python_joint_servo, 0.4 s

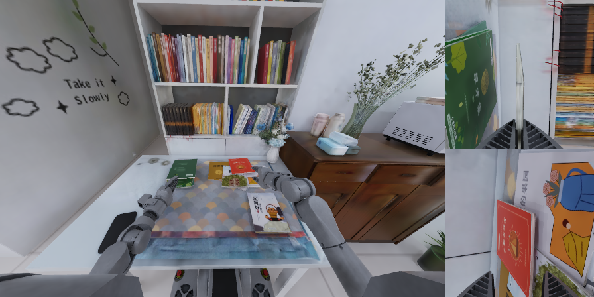R joints -81 -20 -5 -125 109 3 -51, 462 -180 116, 84 20 -50, -49 -11 -86, 49. L joints 95 25 1 -104 -112 1 -9, 438 280 88, 99 -13 -6, 6 0 100, 4. Base. Camera -121 24 609, 87 -2 -49, -1 -100 2
right.servo_j([-1.409, -0.348, -0.082, -2.180, 1.905, 0.050, -0.889])
right.gripper.move(0.049)
left.servo_j([1.662, 0.428, 0.009, -1.813, -1.963, 0.022, -0.160])
left.gripper.move(0.004)
base.move(0.000, 0.000, 0.000)

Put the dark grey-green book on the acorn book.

right.servo_j([-1.409, -0.375, -0.094, -2.183, 1.917, 0.073, -0.881])
right.gripper.move(0.050)
left.servo_j([1.665, 0.444, -0.046, -1.805, -1.994, 0.068, -0.048])
left.gripper.move(0.000)
